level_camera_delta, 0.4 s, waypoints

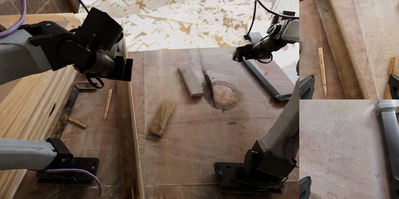R 457 450 577, -3 83 56, 99 -4 10, 89. L -123 336 367, 11 79 61, 99 -2 -16, 89. Camera 562, -2 81 59, 100 2 0

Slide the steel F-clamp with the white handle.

R595541505484492502501 L357437505490492504500
